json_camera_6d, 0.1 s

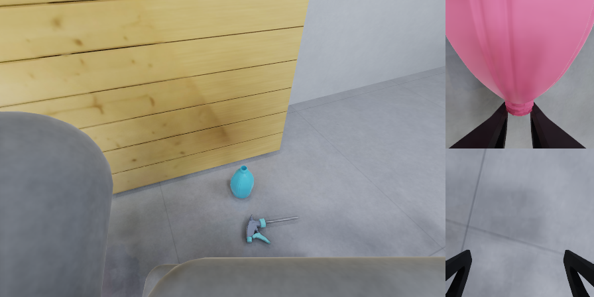R 740 323 616, 22 54 81, 63 56 -54, 89. L -426 294 665, -30 81 51, -86 0 -50, 22. Base. Camera 732, 0 -70 -71
{"right": {"position": [0.740, 0.323, 0.616], "rotation": [0.748, -0.627, 0.219, 0.627, 0.558, -0.544], "gripper": 0.089}, "left": {"position": [-0.426, 0.294, 0.665], "rotation": [0.405, 0.589, -0.699, -0.864, -0.003, -0.503], "gripper": 0.022}, "base": [0.000, 0.000, 0.000]}

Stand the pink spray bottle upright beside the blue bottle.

{"right": {"position": [0.740, 0.323, 0.616], "rotation": [0.748, -0.627, 0.219, 0.627, 0.559, -0.543], "gripper": 0.089}, "left": {"position": [-0.433, 0.270, 0.643], "rotation": [0.413, 0.596, -0.689, -0.857, -0.002, -0.515], "gripper": 0.014}, "base": [0.000, 0.000, 0.000]}
